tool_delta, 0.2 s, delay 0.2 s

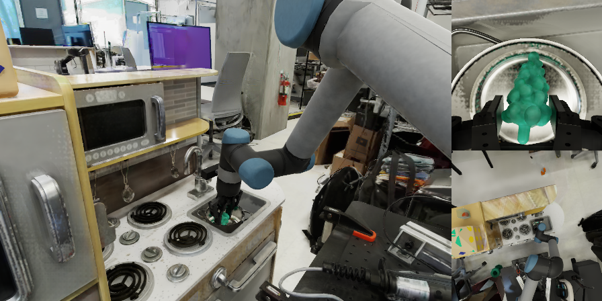R 9 516 724, -10 99 8, 69 1 73, 40. Camera 496, 1 36 93, 100 -3 0

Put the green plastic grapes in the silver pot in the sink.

R500500500500500500512
